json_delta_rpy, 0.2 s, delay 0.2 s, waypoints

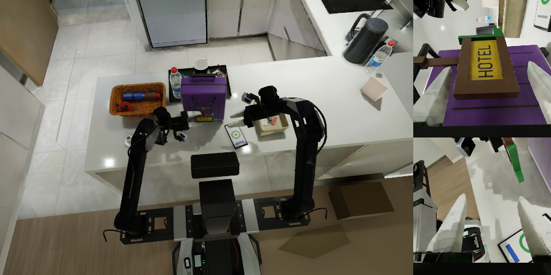R 382 -116 184, 7 90 -42, 89 -24 -39, 59. L 442 27 135, 9 -100 -1, 1 1 -100, 85. Camera -141 27 1065, 46 -3 -89, -10 -100 -2

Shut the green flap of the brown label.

{"right": {"position": {"x": 0.1, "y": 0.0, "z": -0.5}, "rotation": {"roll": 0.0, "pitch": 0.0, "yaw": 0.1}, "grip": 0.61}, "left": {"position": {"x": -2.1, "y": 30.3, "z": 5.0}, "rotation": {"roll": -0.3, "pitch": -1.4, "yaw": 0.3}, "grip": 0.87}}
